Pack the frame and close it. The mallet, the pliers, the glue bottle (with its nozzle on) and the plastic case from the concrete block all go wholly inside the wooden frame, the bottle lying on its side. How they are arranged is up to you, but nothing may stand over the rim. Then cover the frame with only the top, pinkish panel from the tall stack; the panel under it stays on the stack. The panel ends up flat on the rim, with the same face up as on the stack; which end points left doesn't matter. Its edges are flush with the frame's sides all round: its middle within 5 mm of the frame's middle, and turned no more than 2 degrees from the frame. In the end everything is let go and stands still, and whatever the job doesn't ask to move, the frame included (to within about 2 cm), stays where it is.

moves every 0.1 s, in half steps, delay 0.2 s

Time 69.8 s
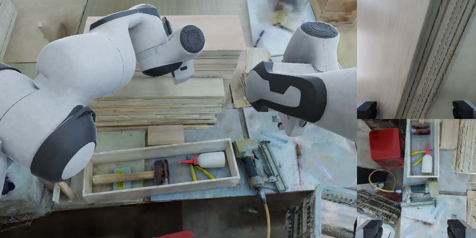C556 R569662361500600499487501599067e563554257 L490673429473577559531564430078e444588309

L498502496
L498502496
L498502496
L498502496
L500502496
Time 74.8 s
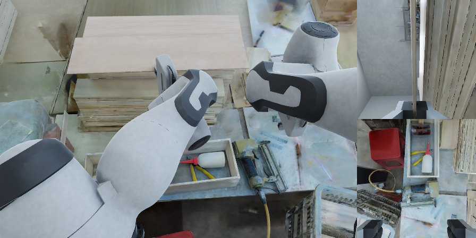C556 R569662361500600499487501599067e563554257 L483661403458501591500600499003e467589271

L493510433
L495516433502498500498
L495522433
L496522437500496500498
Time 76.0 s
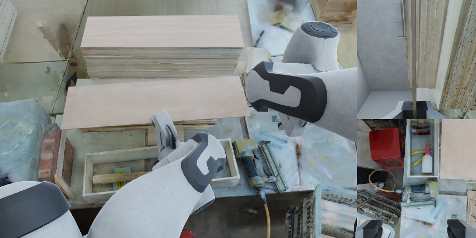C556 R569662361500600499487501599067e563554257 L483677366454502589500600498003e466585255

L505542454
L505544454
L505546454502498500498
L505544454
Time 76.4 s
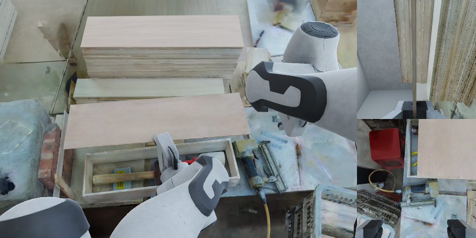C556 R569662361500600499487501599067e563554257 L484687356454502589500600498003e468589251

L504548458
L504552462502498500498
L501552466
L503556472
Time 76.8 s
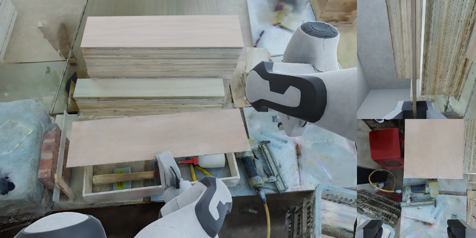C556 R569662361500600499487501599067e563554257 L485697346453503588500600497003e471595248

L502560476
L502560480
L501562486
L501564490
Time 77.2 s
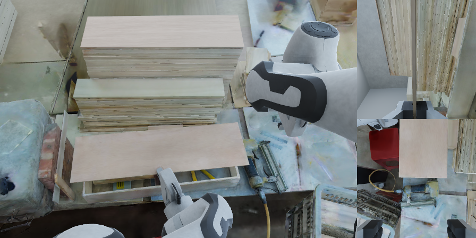C556 R569662361500600499487501599067e563554257 L485710340452503588500600497003e474604247

L500564496
L500558498
L500546500
L500536500
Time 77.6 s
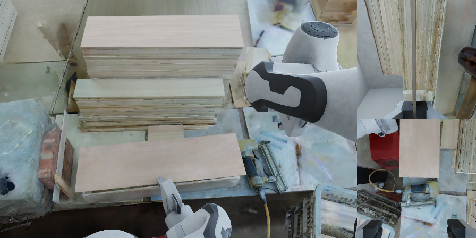C556 R569662361500600499487501599067e563554257 L485723337452502588500600497003e478615248

L500528502
L500522502
L500514502
L498512502
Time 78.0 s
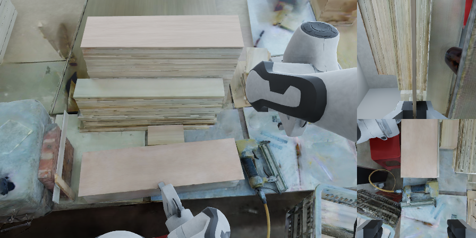C556 R569662361500600499487501599067e563554257 L485731337452502588500600497003e479622249

L498512500
L498514500
L498514502
L500512502
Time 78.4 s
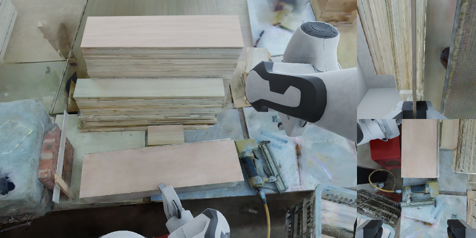C556 R569662361500600499487501599067e563554257 L485734337452503588500600497003e479624249

L500508502
hold
hold
hold
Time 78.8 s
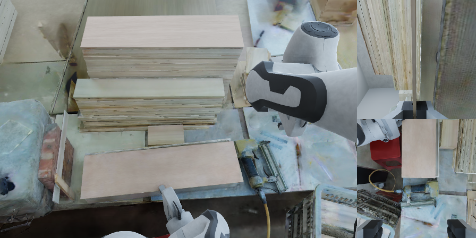C556 R569662361500600499487501599067e563554257 L485736337452502588500600497003e479627250

hold
hold
hold
hold
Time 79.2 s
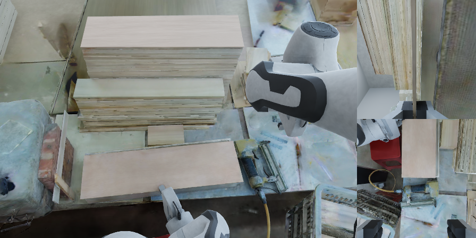C556 R569662361500600499487501599067e563554257 L485736337452502588500600498003e479627250

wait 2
L500508500500498500498
L500514500
L500514500
L498512500
L500512500
L500510500
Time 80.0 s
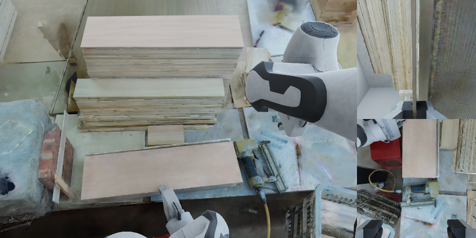C556 R569662361500600499487501599067e563554257 L485738337452502588500600498003e479629250

L498510500
L498510500
L500508500500498500519
L500504500500498500519
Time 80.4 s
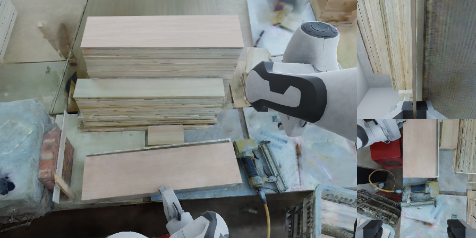C556 R569662361500600499487501599067e563554257 L485740337452502587500600498003e479631250

L500502498500498500517
hold
hold
hold
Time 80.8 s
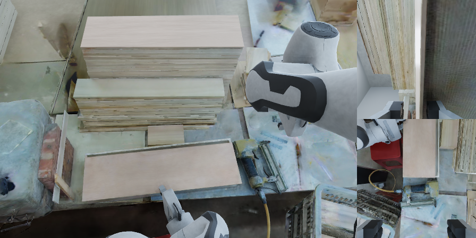C556 R569662361500600499487501599067e563554257 L485740337451501587500600499021e479632251

hold
hold
hold
hold
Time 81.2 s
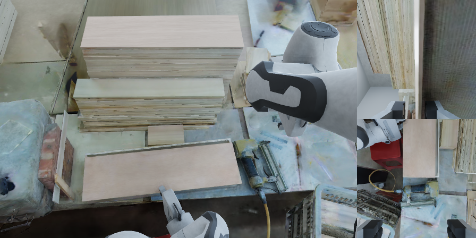C556 R569662361500600499487501599067e563554257 L485741337451501587500600499020e479632250

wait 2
L501500486
L503500472
L504496464
L503494468
L499496486500500500481
L498498498500500498481
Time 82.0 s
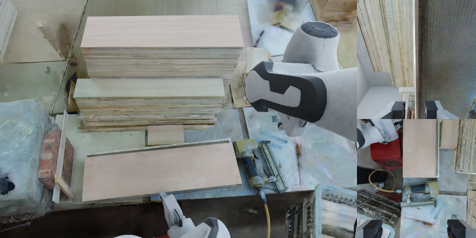C556 R569662361500600499487501599067e563554257 L486741332451501587500600498020e479631249

L498498502500500498494
hold
hold
hold
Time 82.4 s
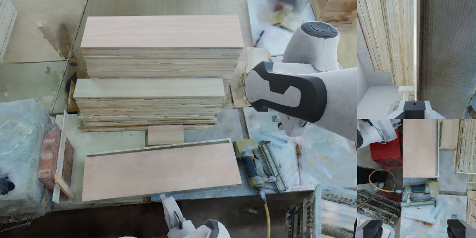C556 R569662361500600499487501599067e563554257 L486741331451502587500600498000e479631248

L499500508
L498504516
L498504524
L498504524
L501502514
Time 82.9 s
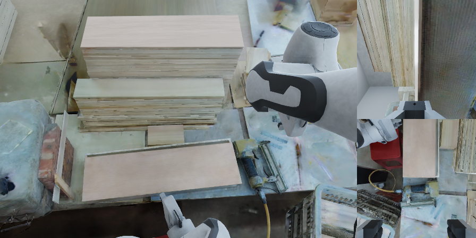C556 R569662361500600499487501599067e563554257 L486741333451502587500600498000e479631249

L501502510
L499502512
L498502516
L498502518
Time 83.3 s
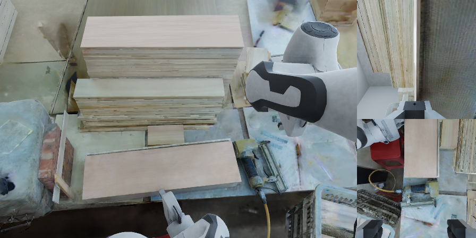C556 R569662361500600499487501599067e563554257 L485741335451502587501600498000e479631250

L500502516
L501502512
L501502506
L502502502
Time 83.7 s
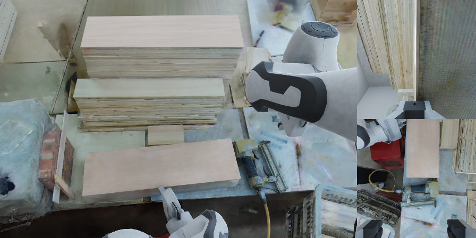C556 R569662361500600499487501599067e563554257 L485741338451502587501600498000e480631251

hold
hold
hold
hold
hold
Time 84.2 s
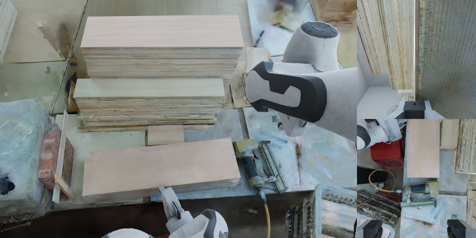C556 R569662361500600499487501599067e563554257 L485741338451502587501600498000e479631251

L504498476500500500514
L507496452500500500510
L508460440500500500539
L503426448502498500526
L497404474500498500540
L497406490498498500526
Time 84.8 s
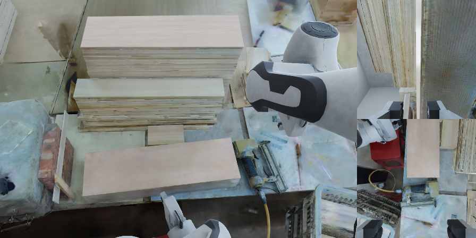C556 R569662361500600499487501599067e563554257 L487737330451501587500600499032e479627248

L494432497498500500528
L494452495500500500511
L496480496500502500507
L496494496
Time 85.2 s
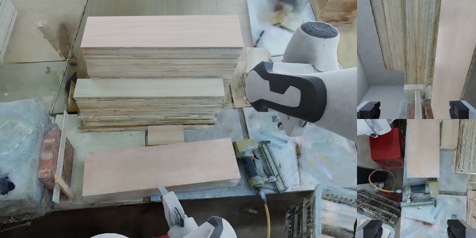C556 R569662361500600499487501599067e563554257 L487720328450502587500600498075e477612246

hold
hold
hold
hold
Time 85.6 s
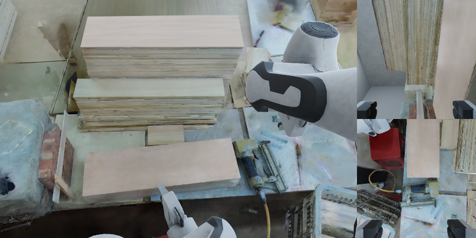C556 R569662361500600499487501599067e563554257 L487719328451502587500600498078e476610245

hold
hold
hold
hold
hold
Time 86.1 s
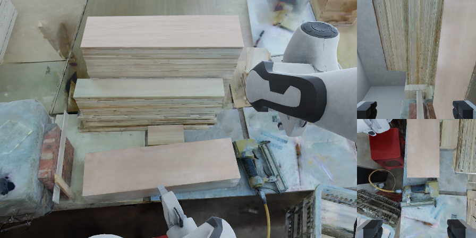C556 R569662361500600499487501599067e563554257 L486719327451502587500600498078e476609245

hold
hold
hold
hold
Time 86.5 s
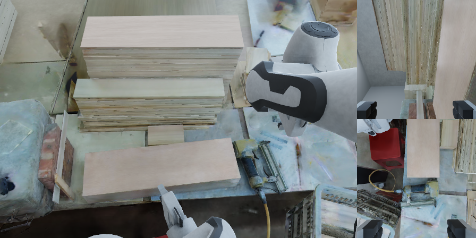C556 R569662361500600499487501599067e563554257 L486719327451502587500600498078e476609245

hold
hold
hold
hold
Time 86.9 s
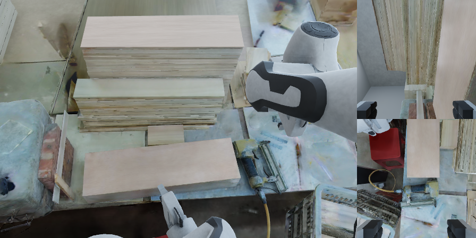C556 R569662361500600499487501599067e563554257 L486719327451502587500600498078e476609245

hold
hold
hold
hold
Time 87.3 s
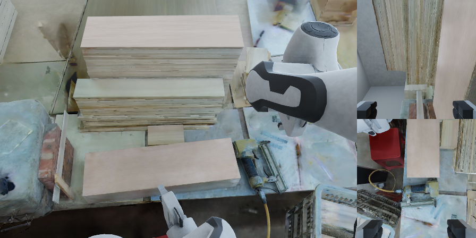C556 R569662361500600499487501599067e563554257 L486719327451502587500600498078e476609245

done
